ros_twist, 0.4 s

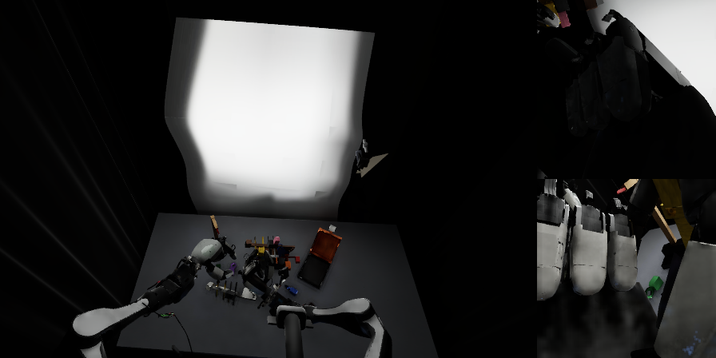R 480 67 190, 99 2 14, 5 -97 -26, 19, tips 32 97 73, 33 51 79, 25 75 10, 40 75 -2, 55 74 -17. L 413 167 217, -9 -96 -26, 97 -14 20, 38, tips 34 -105 71, 35 -42 73, 16 -73 11, 30 -72 -4, 44 -72 -18. Camera -44 45 1166, 68 1 -73, 5 -100 3

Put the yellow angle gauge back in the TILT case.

right_twist: {linear: {x: -0.060, y: -0.027, z: -0.001}, angular: {x: -0.11, y: 0.26, z: -0.03}}
right_gripper: {position: 0.001}
right_thumb: {thumb_x: 0.000, thumb_y: 0.000, thumb_z: 0.000}
right_index: {index_x: 0.000, index_y: 0.000, index_z: 0.000}
right_middle: {middle_x: 0.000, middle_y: 0.000, middle_z: 0.000}
right_ring: {ring_x: 0.000, ring_y: 0.000, ring_z: 0.000}
right_little: {little_x: 0.000, little_y: 0.000, little_z: 0.000}
left_twist: {linear: {x: 0.000, y: 0.000, z: 0.000}, angular: {x: 0.00, y: 0.00, z: 0.00}}
left_gripper: {position: 0.043}
left_thumb: {thumb_x: 0.000, thumb_y: 0.000, thumb_z: 0.000}
left_index: {index_x: 0.000, index_y: 0.000, index_z: 0.000}
left_middle: {middle_x: 0.000, middle_y: 0.000, middle_z: 0.000}
left_ring: {ring_x: 0.000, ring_y: 0.000, ring_z: 0.000}
left_little: {little_x: 0.000, little_y: 0.000, little_z: 0.000}
